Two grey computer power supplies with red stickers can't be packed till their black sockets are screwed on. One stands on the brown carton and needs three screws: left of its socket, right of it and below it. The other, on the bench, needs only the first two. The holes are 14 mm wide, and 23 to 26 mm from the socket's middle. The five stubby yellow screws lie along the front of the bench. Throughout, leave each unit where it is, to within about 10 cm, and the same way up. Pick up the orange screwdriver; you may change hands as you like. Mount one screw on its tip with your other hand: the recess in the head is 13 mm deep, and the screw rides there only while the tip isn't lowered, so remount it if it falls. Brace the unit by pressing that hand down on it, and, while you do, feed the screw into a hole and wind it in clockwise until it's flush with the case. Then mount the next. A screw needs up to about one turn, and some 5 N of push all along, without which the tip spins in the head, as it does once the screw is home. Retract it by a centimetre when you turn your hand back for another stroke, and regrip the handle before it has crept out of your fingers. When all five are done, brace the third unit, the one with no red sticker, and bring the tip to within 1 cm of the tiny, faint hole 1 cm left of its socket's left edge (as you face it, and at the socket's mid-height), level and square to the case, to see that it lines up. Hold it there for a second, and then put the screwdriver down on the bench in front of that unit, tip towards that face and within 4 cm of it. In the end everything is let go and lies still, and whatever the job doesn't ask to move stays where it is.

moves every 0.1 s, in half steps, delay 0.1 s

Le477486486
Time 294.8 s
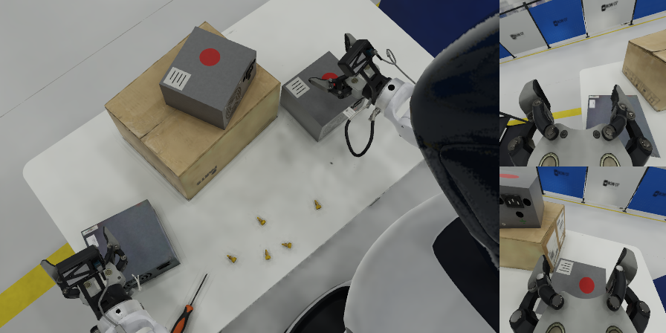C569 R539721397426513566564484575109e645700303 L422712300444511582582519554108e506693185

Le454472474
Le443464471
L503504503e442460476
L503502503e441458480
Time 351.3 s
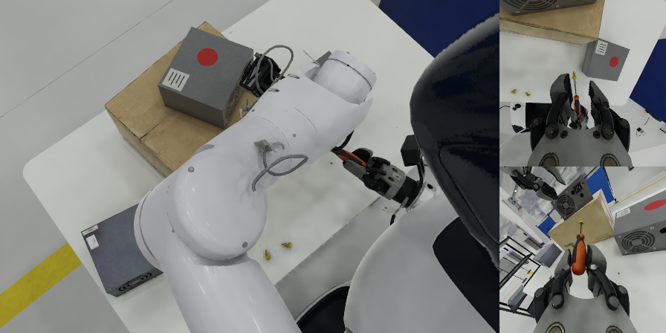C569 R550733345415492553542553574024e652690272 L523708365489589543557470577030e489615282

R473472548527494480490 L460470542501500508500e529472506
R468460557531494482490 L451472550501496508470e535474508
R471460557531496482490 L445476551502498510470
R471462557532496480490 L447486545502498510483
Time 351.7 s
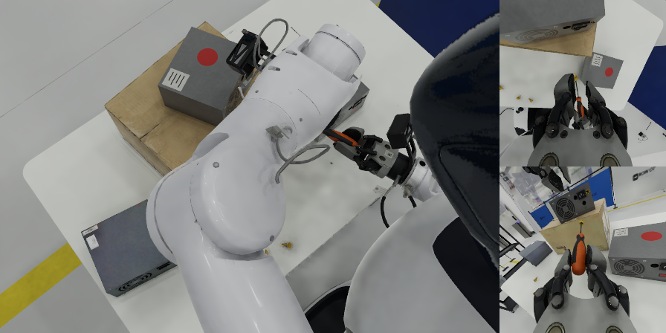C569 R545728354413495548544532584024e652693278 L516703373485589543557472577009e493612283

R470462555532494480490 L454494537501498508500
R469464553529494480490 L462498533501498506500
R469468550529494480490 L459498534501498506500e527508512
R468478538531494482490 L463500529501498506500e527506512
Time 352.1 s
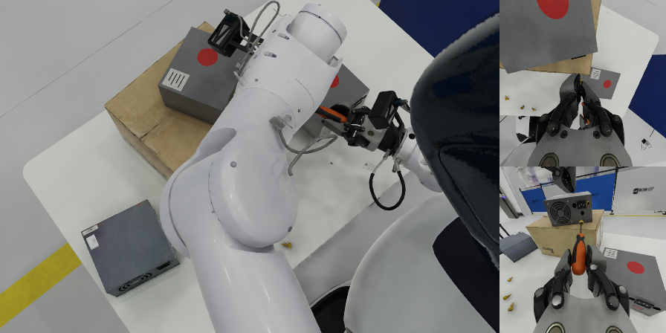C569 R539722365410498544544506590024e651696287 L507702381481588543558474578000e496613285

R466486529530496483490 L467496527502500507500
R474494515519496487490 L471496525501500506500
R482498509510498491490 L474500522501498506500
R492502504516500490490 L474500522
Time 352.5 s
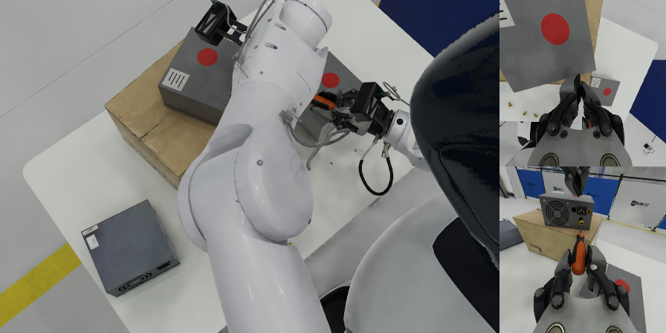C569 R534720370409501541541486590024e649698294 L501701386478587544558476578000e500615287

R494500501522498489490 L475502521
R497498500527498489490 L476504519500500503500
R499498502533500486490 L480506515
R498502499531500484490 L484506513500500503500
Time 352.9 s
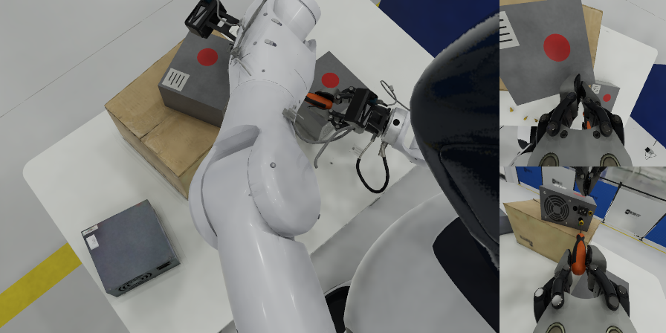C569 R533720371409502541539467586024e650697297 L496702390476587544558477578000e502619288

R497500497530498486490 L485506511
R497498497519498493490 L492504506
R498498499516500493490 L492504506500500503500
R497500500523500488490 L491504508
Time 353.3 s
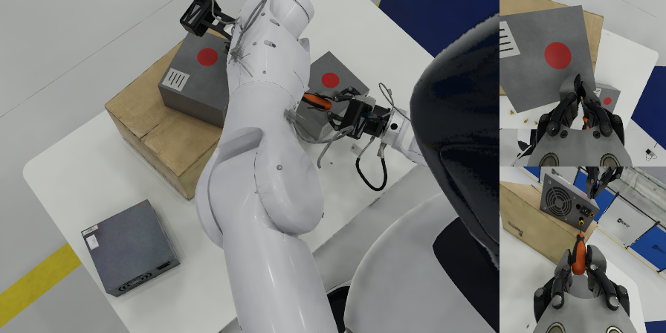C569 R533720372409502542535449578024e651697299 L493703391475587543558477578000e504622289

R498500499522498489490 L492506506
R497500500525498489490 L491508505
R497500500530500486490 L492508506
R498502499518500491490 L495506503
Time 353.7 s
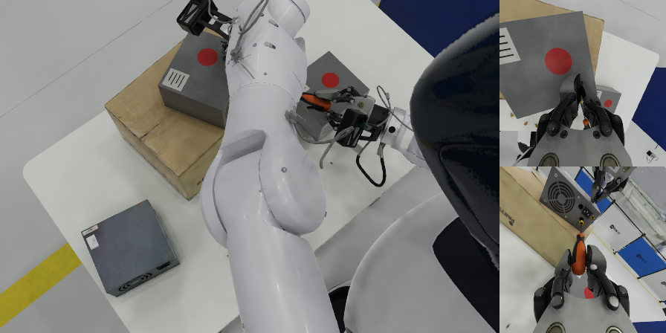C569 R533720372409502542529432568024e652696300 L492704393475586544558477578000e505625290

hold
hold
hold
R496498502 L501506498
R493498502 L501508498
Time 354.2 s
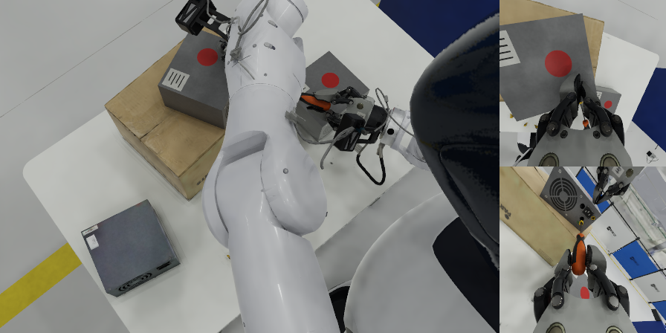C569 R533721372409502542528429564024e653696301 L491705393475586544558477578000e505626290

R492500504 L501512498
R493502505 L503514497
R488502508 L504516495
R482504509 L505520494
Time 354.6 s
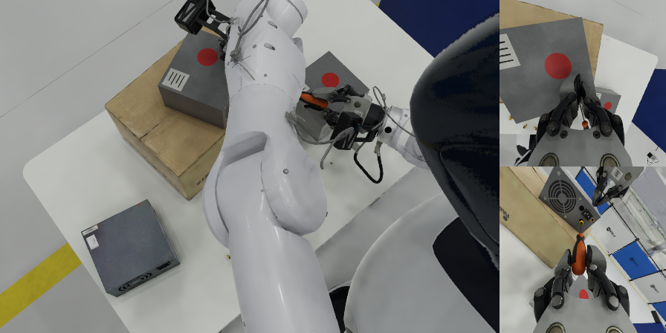C569 R531720373409502541528428564024e651697302 L491704394474586545558477578000e505626290

R482502509 L505522494
R484504507 L506526492
R491502505 L508526491
R492502504 L510524488
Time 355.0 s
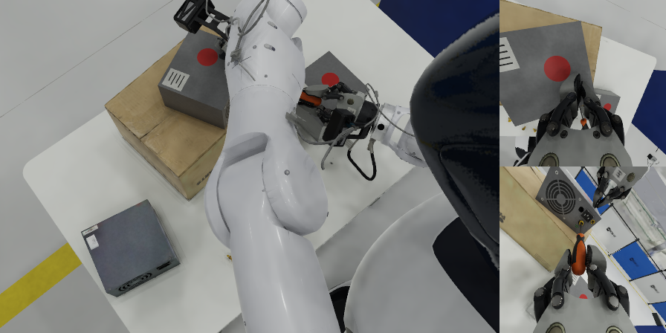C569 R528720375409502541528428564024e649698304 L490704395473585546558476578000e506627290

R491502505 L509524486
R487500503 L509524486
R487496503500498500490 L510522488
R492494501471498513490 L510522488
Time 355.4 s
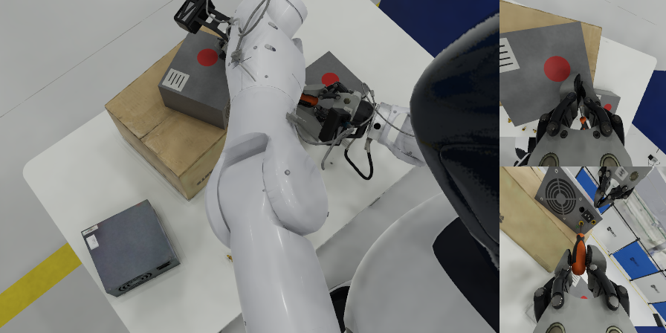C569 R526720375409502541527428564024e647699304 L490705395473585546558476578000e506627290

R496496499444498526490 L510524488
R496498499422500537490 L512524486e491512498
R497500500409502541490 L512524486e490512500
R497500500406502541490 L513526485495500493500
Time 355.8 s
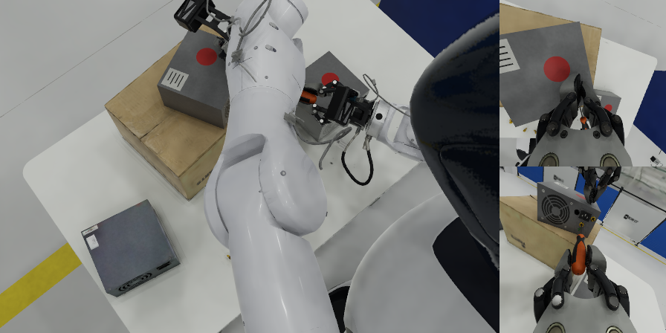C569 R525720374408502540537471588024e643701300 L490704395472584546559477577000e505628290

R497500500406502544490 L513526485495500496500
R499500502406502544490 L513524485494500498500
R499498502407502543490 L513524485493500496500
R499498502407502543490 L513524485493500496500
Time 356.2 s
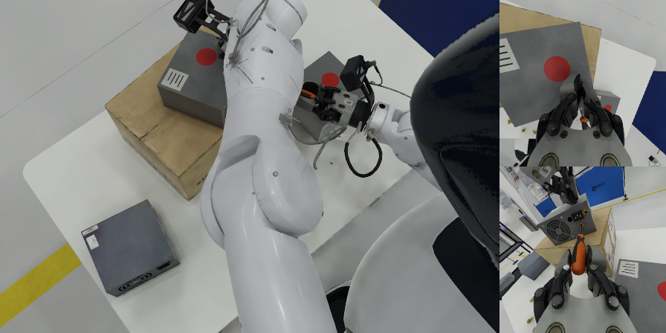C569 R524718373408501540535547581024e635704292 L489704395473584547558476578000e504628290

R499498502407502543490 L513524485494500498500
R497498500407500543490 L513524485494500498500
R497498500406500544490 L513526485494502495500
R497498503407502543490 L513524485494502495500
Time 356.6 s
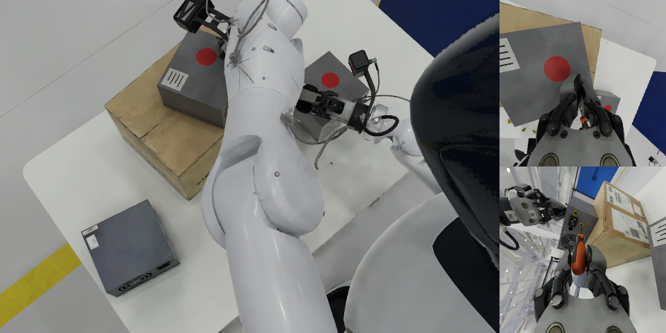C569 R524717374408500540512596527024e630705287 L489704395472584546558476578000e505628290

R497498503407502543490 L513524485493502496500
R499498502448502525490 L513524485494500498500
R497498500489502507490 L513524485494500498500
L513526485493500496500
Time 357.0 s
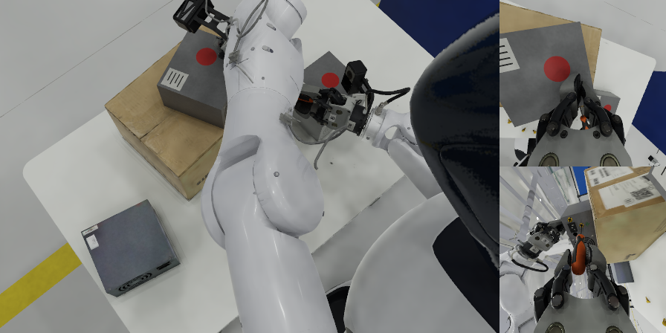C569 R524716375409500541490597478024e624705283 L489704395472584546558476578000e504628290

L513524485494502495500
L513524485494502498500
L513526485494500498500
L513526485493500496500
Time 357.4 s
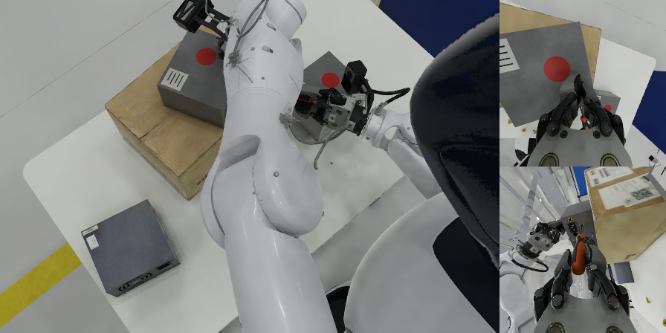C569 R524716375409500541490597478024e624705283 L489704395472584547558476578000e504628290

L513524485494500495500
L513524485495500496500
L514526486494502498500
L514524486493502496500
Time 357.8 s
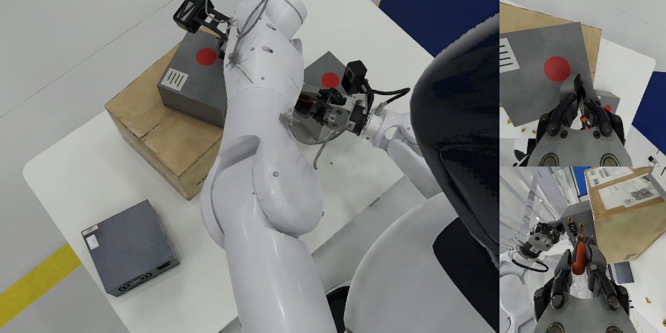C569 R524716375409500542490597478024e624705283 L489704395472584547558476578000e504628290

L513524485493500496500
L513526485494500495500
L513526485495500496500
L514524486494500498500
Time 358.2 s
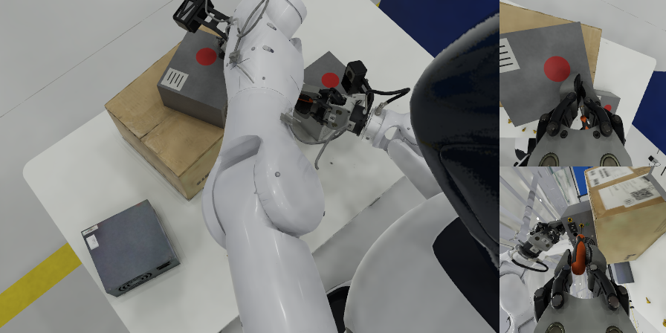C569 R524716375409500542490597478024e624705283 L489704395472584546558476578000e505628290

R497496500 L514524486493502496500
L513524485493502496500
L513526485495502496500
L513526485495500496500
